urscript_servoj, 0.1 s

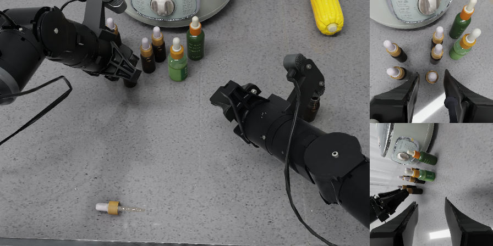R joints 26 91 -56 76 4 -7, 397 -56 98, 71 48 -52, -18 -59 -79, 37. L joints -17 115 -102 -17 48 24, 493 116 79, 48 -31 -82, -56 -83 -1, 34. Camera 11 -15 690, 51 4 -86, 3 -100 -2
servoj([0.4580, 1.5875, -0.9835, 1.3178, 0.0648, -0.1186]) # right
rq_move(161) # right
servoj([-0.2900, 2.0053, -1.7728, -0.2925, 0.8416, 0.4205]) # left
rq_move(169) # left

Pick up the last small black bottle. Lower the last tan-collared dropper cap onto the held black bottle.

servoj([0.4673, 1.5715, -0.9375, 1.2968, -0.1101, -0.2572]) # right
rq_move(158) # right
servoj([-0.2859, 1.9246, -1.7444, -0.2832, 0.9154, 0.4730]) # left
rq_move(168) # left
